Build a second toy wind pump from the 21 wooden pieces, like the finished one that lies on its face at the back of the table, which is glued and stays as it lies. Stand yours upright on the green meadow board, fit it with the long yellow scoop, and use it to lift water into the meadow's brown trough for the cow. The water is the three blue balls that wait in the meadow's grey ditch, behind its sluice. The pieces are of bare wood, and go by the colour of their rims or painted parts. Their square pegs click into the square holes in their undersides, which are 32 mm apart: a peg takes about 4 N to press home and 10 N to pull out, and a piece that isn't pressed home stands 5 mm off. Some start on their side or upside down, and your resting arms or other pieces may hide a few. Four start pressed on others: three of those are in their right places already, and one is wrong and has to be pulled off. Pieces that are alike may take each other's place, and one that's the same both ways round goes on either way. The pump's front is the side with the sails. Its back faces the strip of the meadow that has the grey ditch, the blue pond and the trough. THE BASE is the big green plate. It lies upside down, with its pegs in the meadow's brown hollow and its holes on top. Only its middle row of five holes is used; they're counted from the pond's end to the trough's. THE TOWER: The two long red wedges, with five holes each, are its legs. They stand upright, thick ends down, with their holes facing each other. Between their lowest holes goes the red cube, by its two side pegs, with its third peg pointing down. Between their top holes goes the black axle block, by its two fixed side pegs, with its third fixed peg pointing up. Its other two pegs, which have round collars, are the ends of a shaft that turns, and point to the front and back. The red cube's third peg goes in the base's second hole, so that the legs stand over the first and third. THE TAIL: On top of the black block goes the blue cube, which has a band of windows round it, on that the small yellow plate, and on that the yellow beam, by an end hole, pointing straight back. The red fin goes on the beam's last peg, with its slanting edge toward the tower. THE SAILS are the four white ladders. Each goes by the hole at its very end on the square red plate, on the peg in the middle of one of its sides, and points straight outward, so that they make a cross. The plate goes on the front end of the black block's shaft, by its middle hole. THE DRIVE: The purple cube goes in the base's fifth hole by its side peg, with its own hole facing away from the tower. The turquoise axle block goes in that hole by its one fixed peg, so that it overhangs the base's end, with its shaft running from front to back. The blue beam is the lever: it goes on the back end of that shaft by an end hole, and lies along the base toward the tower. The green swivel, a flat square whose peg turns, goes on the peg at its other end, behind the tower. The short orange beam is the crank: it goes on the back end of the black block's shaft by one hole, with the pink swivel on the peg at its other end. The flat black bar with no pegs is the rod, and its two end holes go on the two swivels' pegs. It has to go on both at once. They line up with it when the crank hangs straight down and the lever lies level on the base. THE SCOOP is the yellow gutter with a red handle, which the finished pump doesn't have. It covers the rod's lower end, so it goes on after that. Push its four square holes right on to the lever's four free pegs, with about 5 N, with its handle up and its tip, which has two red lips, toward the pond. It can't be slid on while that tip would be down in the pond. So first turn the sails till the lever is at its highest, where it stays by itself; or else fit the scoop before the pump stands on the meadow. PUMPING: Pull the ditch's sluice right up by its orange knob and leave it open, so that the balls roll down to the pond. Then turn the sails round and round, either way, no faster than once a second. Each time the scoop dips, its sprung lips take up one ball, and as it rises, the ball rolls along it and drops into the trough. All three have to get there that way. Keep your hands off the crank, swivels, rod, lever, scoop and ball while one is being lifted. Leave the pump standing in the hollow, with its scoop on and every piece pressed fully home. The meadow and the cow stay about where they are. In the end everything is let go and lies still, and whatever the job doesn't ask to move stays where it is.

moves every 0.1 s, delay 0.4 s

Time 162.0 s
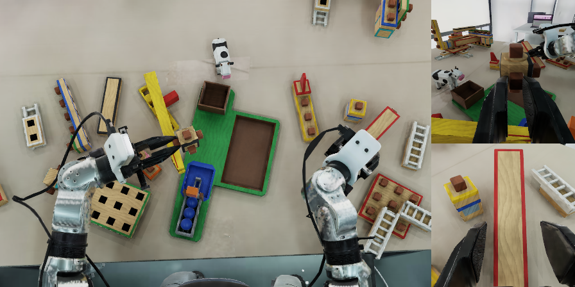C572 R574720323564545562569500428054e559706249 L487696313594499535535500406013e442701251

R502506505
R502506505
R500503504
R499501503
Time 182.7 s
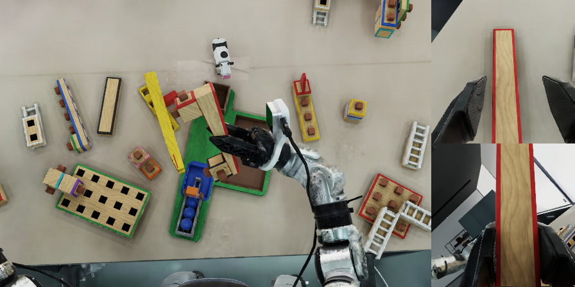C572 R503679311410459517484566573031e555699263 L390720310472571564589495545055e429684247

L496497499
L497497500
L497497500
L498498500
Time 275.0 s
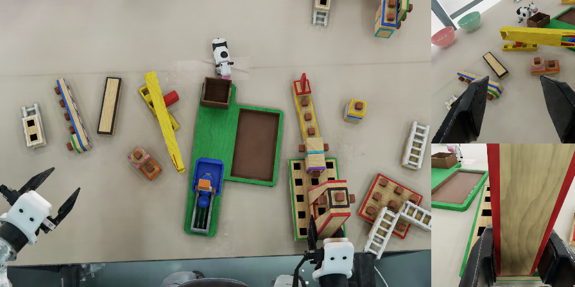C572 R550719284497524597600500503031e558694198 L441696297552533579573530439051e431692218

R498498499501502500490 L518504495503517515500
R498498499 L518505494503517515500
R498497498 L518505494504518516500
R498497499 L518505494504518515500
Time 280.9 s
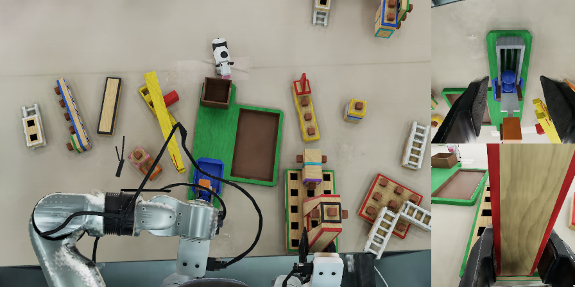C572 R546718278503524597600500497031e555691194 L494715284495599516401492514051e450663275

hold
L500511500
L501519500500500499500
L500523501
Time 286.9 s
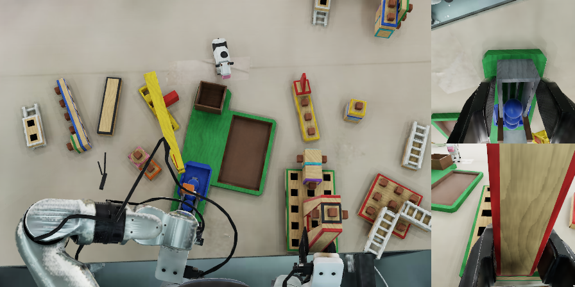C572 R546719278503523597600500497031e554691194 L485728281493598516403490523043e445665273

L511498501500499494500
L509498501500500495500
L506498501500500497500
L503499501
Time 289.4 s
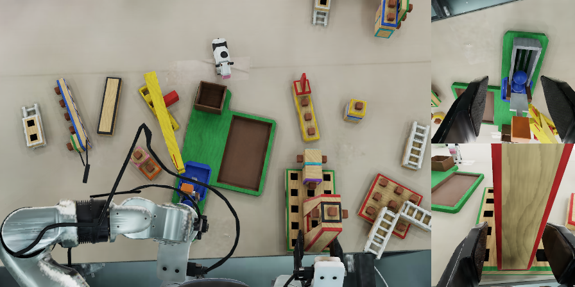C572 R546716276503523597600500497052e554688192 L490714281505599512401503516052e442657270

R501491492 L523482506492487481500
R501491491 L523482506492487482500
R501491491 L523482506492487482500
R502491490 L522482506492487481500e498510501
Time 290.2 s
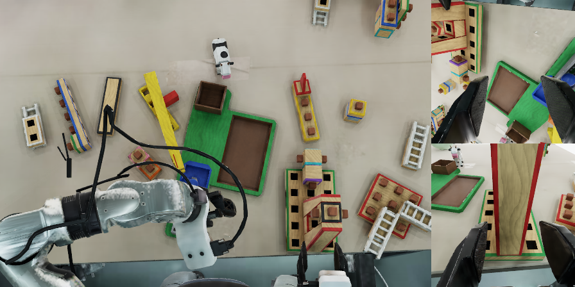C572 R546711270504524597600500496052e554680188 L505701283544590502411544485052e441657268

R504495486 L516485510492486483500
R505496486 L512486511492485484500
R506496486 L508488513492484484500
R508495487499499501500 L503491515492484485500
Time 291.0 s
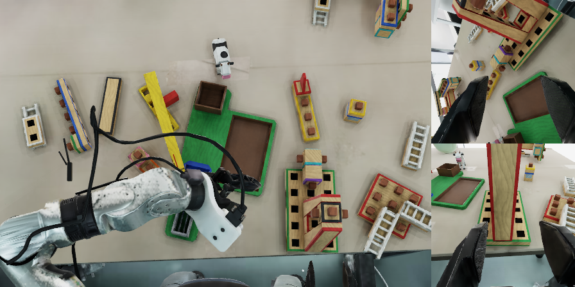C572 R548706261503523597600500497052e553668185 L517692289575565509447568449052e439663268

R516493497499499500500 L488498521492482488500e492512492
R516492500499498500500e516487508 L486499522492481488500e493513492
R516493502e517487509 L486497523493481489500
R516494505499499499500 L485496524494481489500
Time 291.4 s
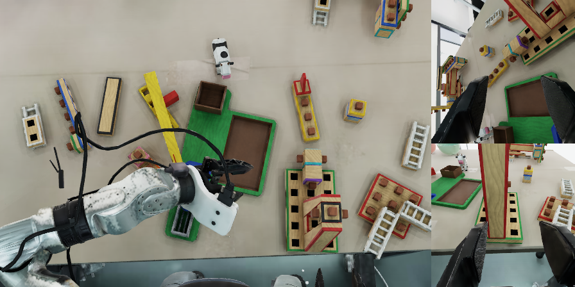C572 R551703258500523597600501500052e556662186 L516691295582554520471569434052e436666265

R517494506499500499500 L485499524493481489500
R516495508499499499500 L483500524492481489500
R514494510 L483500524492481490500
R514495510500499499500 L482501523492481490500
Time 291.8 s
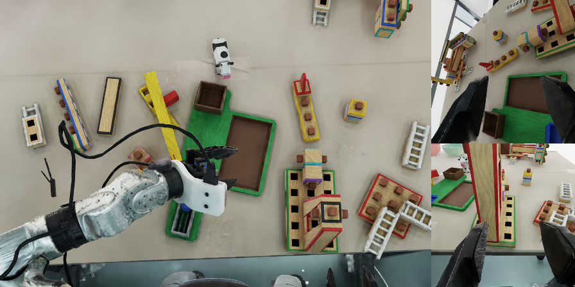C572 R555700259496523597600501504052e561658188 L512691301583546532493565424052e434669263

R514496510 L481502522492481490500
R514497510499499499500 L480504520492481490500
R514497511499499499500 L478505520492480491500
R514497512 L476509517491480492500
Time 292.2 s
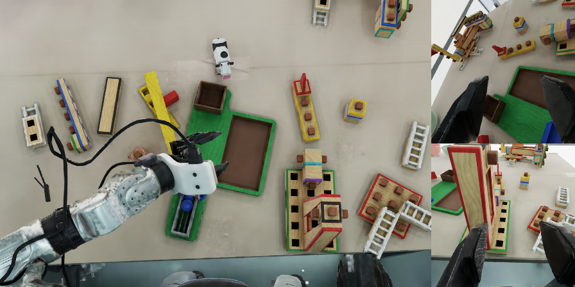C572 R559698262493523597600501507052e566656192 L506692310579539548522555420052e433672261

R515497512499500499500 L474511516491480492500
R514497512499499499500 L471514513490480493500
R514497512 L469516511490480494500
R514497513500500498500 L467519507490480495500
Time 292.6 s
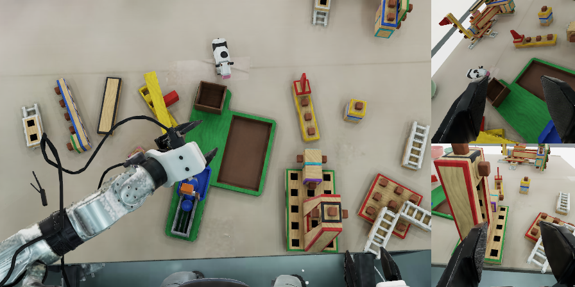C572 R562696266490523597600501510052e570654195 L500694316570536562546543422052e432674259

R514497513500500498500 L466522505489481496500e495509488
R513497514 L464522504490481496500e495509488
R513497513500500498500 L463520505491481497500
R511498509 L475510504495487498500
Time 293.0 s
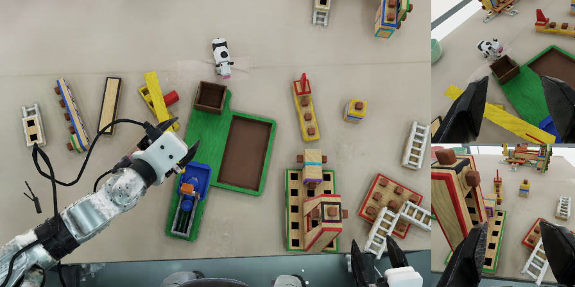C572 R564695271487524596599502512052e573653199 L490700320557539573567528432052e431676257

R511497509501500499500 L473509506495486498500
R511497511 L468512507494484498500
R510497509 L473510505495487499500
R510497509500500498500e505497508 L471504509497486500500
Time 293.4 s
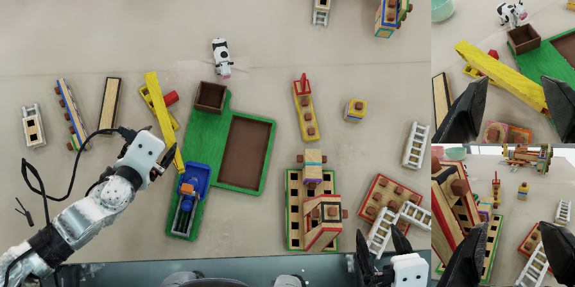C572 R566694275486524596599502514052e576653202 L479708321542547578582517446052e429678253

R510497510e505497509 L466501514497484500500
R510497509 L468501512497486501500
R511495509 L467496514498485501500
R510495510502500498500 L466491515499484501500
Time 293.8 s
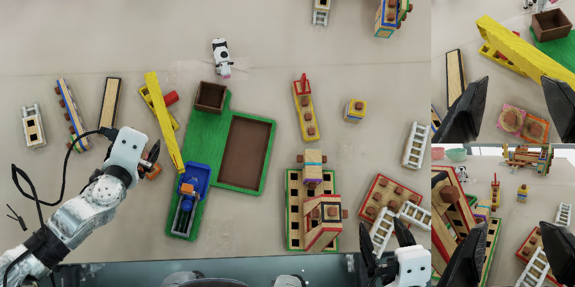C572 R568694278484524596599502516052e578653205 L470712323530551581590512459052e429678252

R509496509 L468491514500485500500
R510496509 L467491513499484499500
R510496510 L464490514498482499500
R510496509 L471491511498486499500
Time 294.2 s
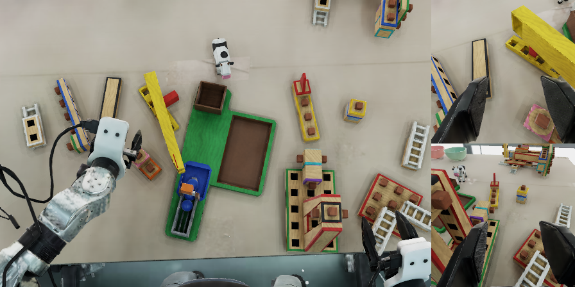C572 R569694280483525595599502517052e579653207 L460712327515554583596511475052e429678252

R510495510501500498500 L470497508496485498500
R510495511 L467499508495482497500
R510494512 L466504508494480495500e509506512
R511494511502500499500 L467509506492479494500e510508513
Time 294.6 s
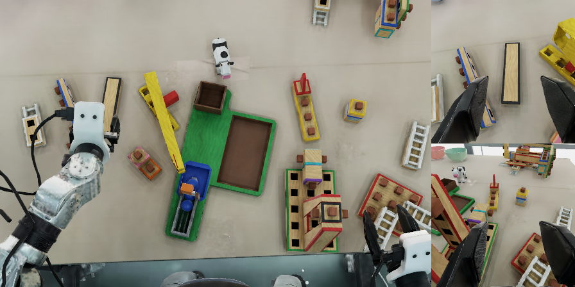C572 R570693283482525595598502518052e580653209 L449709333499555583599510494052e430677255

R511494511 L473513504492482494500
R510494510 L477514501493485495500
R509495508 L485513500495490495500
R508495507 L489511500497493497500
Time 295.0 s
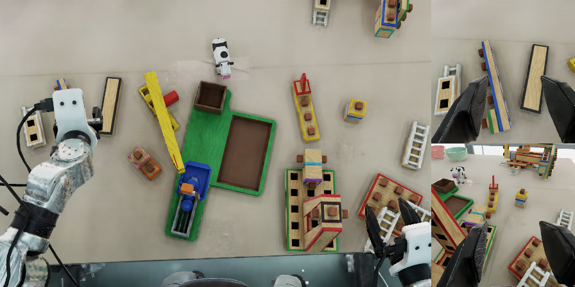C572 R570693285481526595598502519052e581653211 L439710336485561578599505515052e432677258

R508494507 L492508501498496498500
R508495506 L494506502499497499500
R508494506 L495505503
R508494506 L495506503499498500500
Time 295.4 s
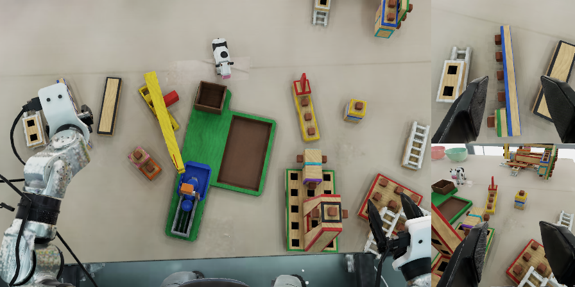C572 R571693287480526595598503520052e582653213 L433715336478568570595501530052e435679262

R508494506502500498500 L494505503
R508494506 L494504502499498501500
R507494505502501498500 L495502501
R507494505502501498500 L496499501
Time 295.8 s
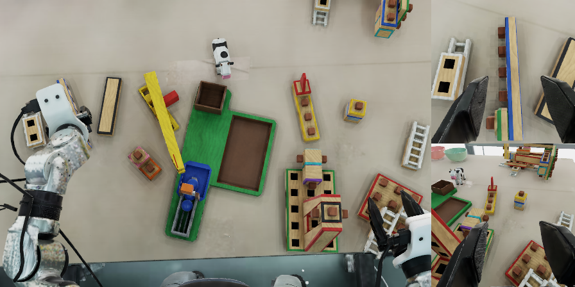C572 R572693288480526595598503520052e582653214 L432718337477571567594498535052e437680263

R507494504502502498500 L497498501
R507494504502502498500 L497497501
R505495503 L498497501
R504497502 L498497501
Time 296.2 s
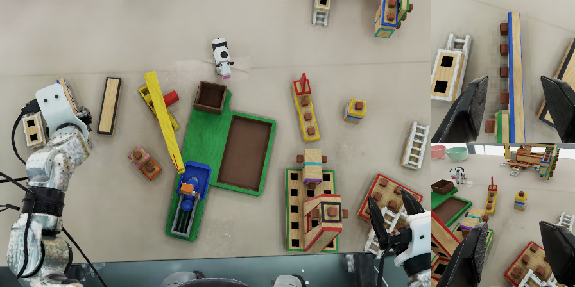C572 R572693289479526594598503521052e582653214 L431721337477572565593497537052e438681264

R502499501 L499498501
hold
hold
hold
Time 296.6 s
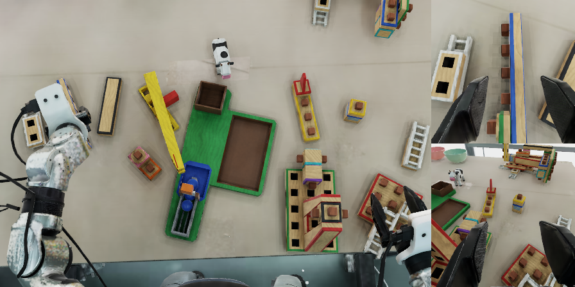C572 R573692289479525595598501521052e582653214 L431721337476572565593498537052e438680264

hold
L498508504501500500500
L497515507502500499500
L495519508
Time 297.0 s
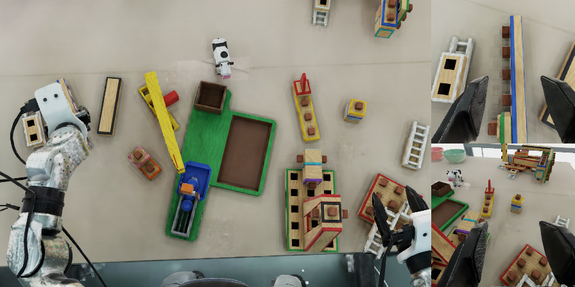C572 R573692290480525595598501520052e582653214 L431720337476572565593498536052e438680264

L496514506
L495512504
L496511503
L497511503
L497509503
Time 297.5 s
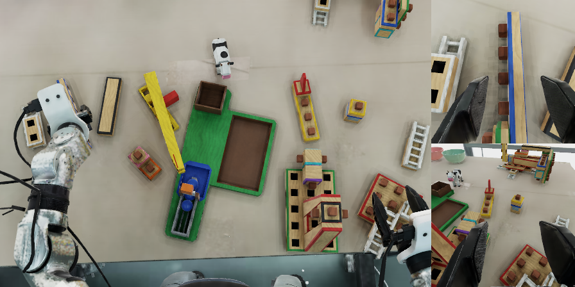C572 R573692290480525595598501520052e582653214 L430724340477570567593497536052e440682266

L497509502
L497509502
L497508502
L498505501
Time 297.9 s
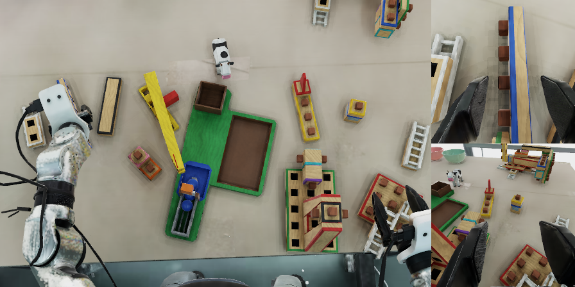C572 R573692290480525595598501520052e582653214 L429728341477570567593496536052e443682268

L498503499
hold
L500502499
hold
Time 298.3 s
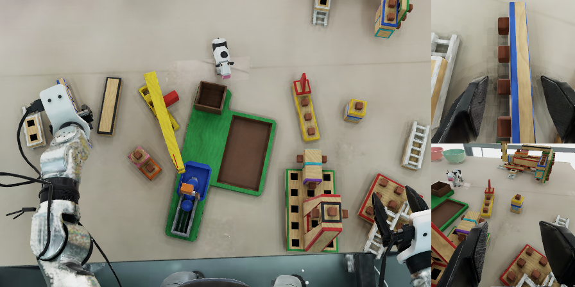C572 R573692290480525595598501520052e582653214 L429730342477570567593496536052e445683269

hold
L500501500500500500460
L500501500500500500460
L500501500500500500463
L500501499500501500474
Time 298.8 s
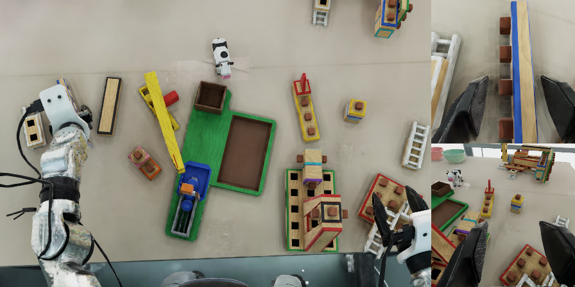C572 R573692290480525595598501520052e582653214 L429730342476570567593497536052e445683270

L501501499500501500474
L501501499500500500474
R500498502501498501500 L501487498501501500490
R500496504502497502500 L503472497502502501490
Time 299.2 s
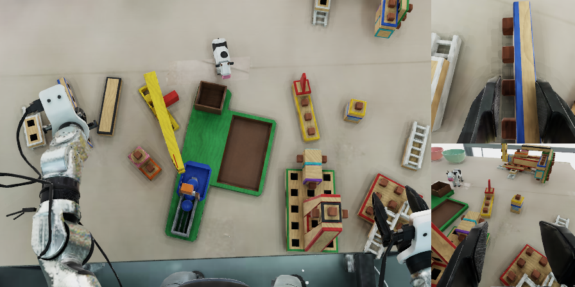C572 R573692290480525595598501520052e582653214 L428730342476570567593497536027e445683270

R501495506502496504500 L511464494506508502490
R501495507501495504500 L520463491509513504490
R502495508501495504500 L525467488512517505490
R502494508502495504500 L529467489514518505490
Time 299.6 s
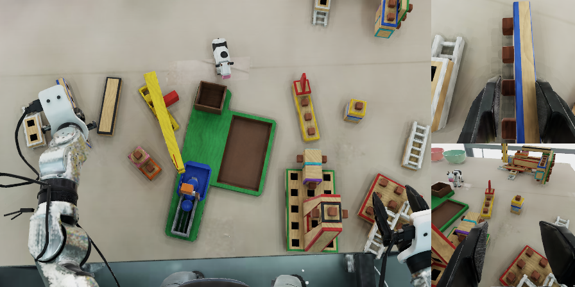C572 R573691290479524595598501521052e583654215 L428728341475569568593499536027e443683268

R501492509503494505500 L527468490516518505490
R502493509502494505500 L526468490516518506490
R502493509502494505500 L524468489516518507490
R502493509502494506500 L523468489516518507490
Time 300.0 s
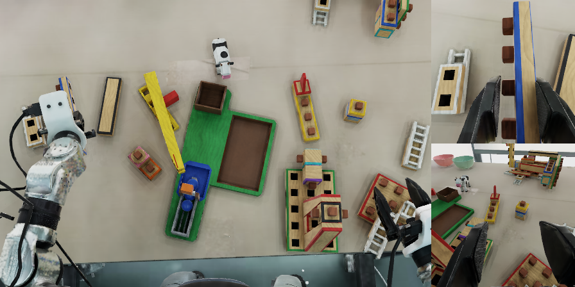C572 R573689292472521594596504528052e583654217 L432719336481563576598504521027e434681259

R502493509502494506500 L522469488516517507490
R502493509502494506500 L521469488517517507490
R502494508502494505500e503510507 L522469487517517507490
R501494507503494506500e503512505 L522468487517518507490
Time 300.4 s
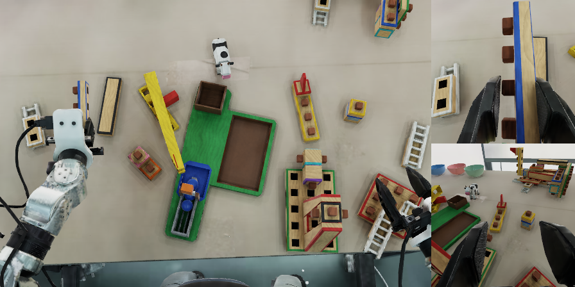C572 R574686296463516592593509536052e584655221 L440713331495551586600510500027e428679250

R501498504501493506500 L524468488517518507490
R500501503499493505500 L525469487516518507490e497493487
R499498503501493505500 L527471487516517508490
R498497503501493505500e502516502 L528471488517517508490
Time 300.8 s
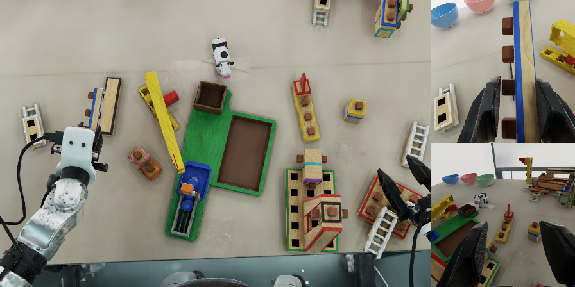C572 R574683298455510589589512543052e585657224 L446707326508539592597518484027e425676243

R498498502501493505500e502520499 L533471489517518508490
R496501500500492504500 L536476487516518508490
R494501500500492503500 L539480488514516508490
R495499499501493503500 L541484490513515508490
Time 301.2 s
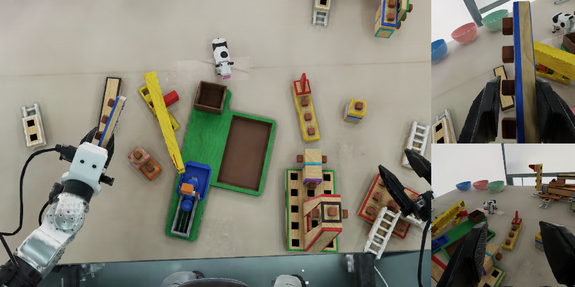C572 R574681300446502584583517553052e586661227 L456699320528525593588532465027e424673238

R496499499501495502500 L532488493510511506490
R496498499501495503500e499514500 L530492493509510506490
R495497499501494503500e499515500 L534492493509511506490
R495496500502494502500 L534492493509511506490
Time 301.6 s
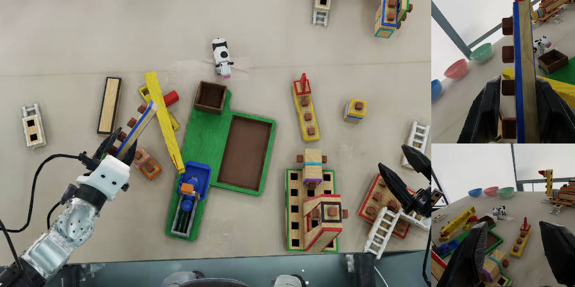C572 R573680301439496579577521560052e586667227 L469692317545512588576546454027e424674239

R494495499502494501500 L534493494509510507490
R494496498502494502500 L536494494509511507490
R494497497502494502500 L536494494509511506490
R493496496502494502500 L536495493508510506490
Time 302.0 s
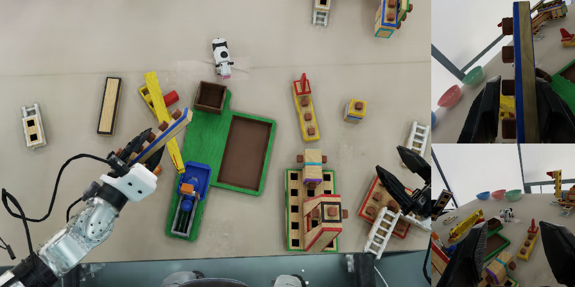C572 R572681300436492576573524564052e586671228 L480690315556507583567555450027e425678242

R493497495502494503500 L537494493509510506490
R493497496503494503500e498510500 L536494494509510506490
R493497496503495503500e498510501 L536495495509510506490e518513519
R493496496502495502500 L536495496509510506490e520512520
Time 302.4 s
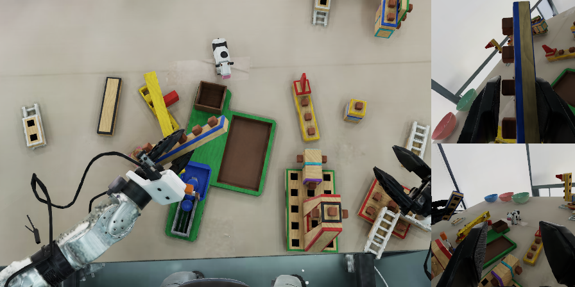C572 R571680299432488572568525569052e586673229 L493688313567503574556564447027e428682248

R492494497503494501500 L535494497509509506490
R492494497503494502500 L534493498509509506490
R492496496503495502500 L536494497509510506490
R493497496502495502500 L535495497509509505490
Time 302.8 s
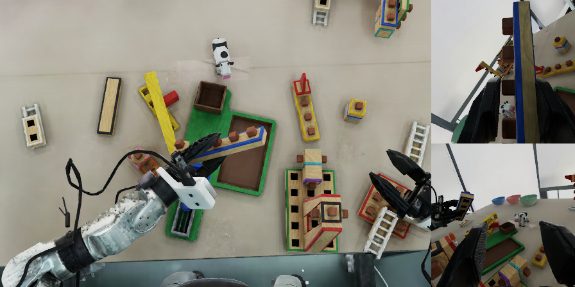C572 R569681298428484568563527573052e585677229 L509686310578501563542574447027e435687257

R492496497502495502500 L535494497509510505490
R492495497502495501500 L537493496509510505490
R493496497502495502500 L535493497509510504490
R492495497503495502500e498506502 L532494498508509504490
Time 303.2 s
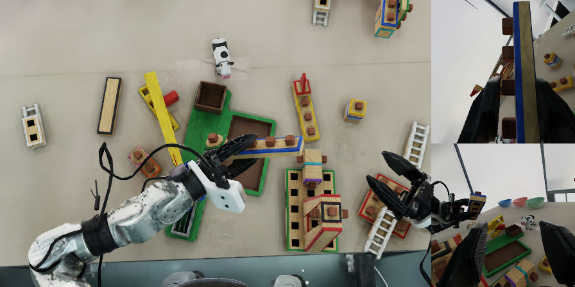C572 R567680297426480564558527577052e585678229 L521684309585501553530581450027e442688264

R493496498502496502500 L527493499507508503490
R494496498502496500500 L523492499506506502490
R494493499503496500500 L518493500505505501490
R494494500502497500500 L515493500505504501490
